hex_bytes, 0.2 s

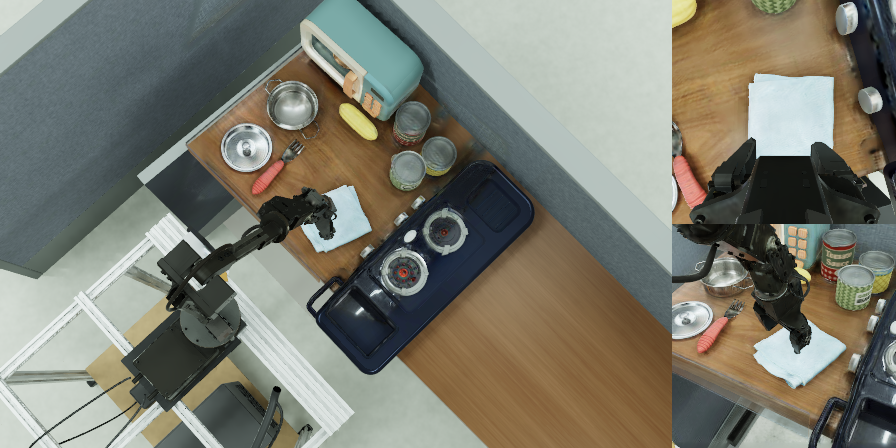R -12 1420 268, 21 97 11, 42 2 -91, 51. Camera 1477, 1 98 17, 100 -1 0

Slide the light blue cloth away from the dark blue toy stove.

800806806800800800000
